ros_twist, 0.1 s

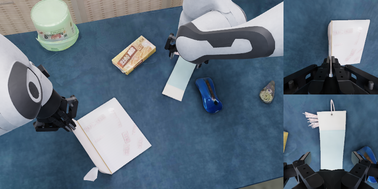R 615 -251 65, 0 2 -100, -58 -81 -1, 85. L 429 136 146, -16 -25 -95, 40 -90 18, 3. Camera 119 3 859, 45 -10 -89, -21 -98 0

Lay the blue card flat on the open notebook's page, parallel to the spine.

right_twist: {linear: {x: -0.002, y: -0.003, z: -0.003}, angular: {x: 0.00, y: 0.00, z: 0.00}}
right_gripper: {position: 0.085}
left_twist: {linear: {x: -0.003, y: 0.001, z: -0.001}, angular: {x: 0.00, y: 0.00, z: 0.00}}
left_gripper: {position: 0.000}
